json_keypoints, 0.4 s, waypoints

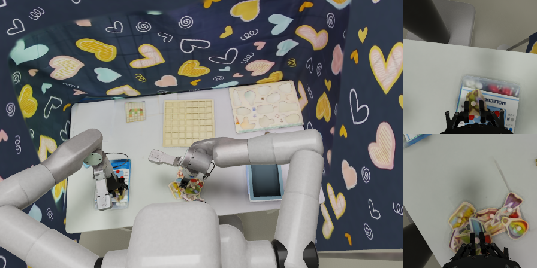R 291 21 60, 0 23 -97, 90 -42 -10, 8. L 272 277 53, -37 -5 -93, -16 99 1, 19. Camera 27 -40 1206, 36 -2 -93, -9 -100 -2
{"right": {"points": [290.9, -6.5, 176.9, 278.5, 27.1, 61.5, 304.2, 15.2, 58.8]}, "left": {"points": [316.0, 283.1, 164.2, 268.7, 296.0, 53.0, 275.0, 257.8, 52.6]}}

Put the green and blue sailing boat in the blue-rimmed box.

{"right": {"points": [317.6, -95.9, 183.9, 299.3, -66.1, 68.7, 319.2, -65.2, 67.5]}, "left": {"points": [325.3, 191.3, 190.8, 272.4, 195.1, 81.4, 286.6, 159.5, 80.1]}}
